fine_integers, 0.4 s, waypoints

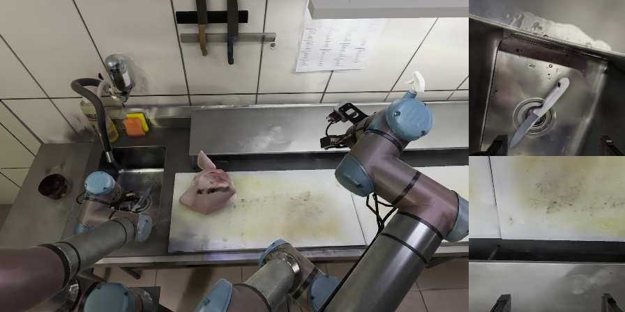R 372 -362 611, 48 0 -88, 0 100 -1, 88. L 392 404 231, 26 15 -96, -23 97 9, 88. Camera -94 -32 1242, 57 -2 -82, -3 -100 0
37208,-36155,61147,-79,26432,-81,8760,39239,40365,23146,-3110,28449,1752,8752

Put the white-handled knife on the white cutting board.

37208,-36155,61147,-79,26431,-81,8760,43776,42492,9901,4772,30012,329,8753
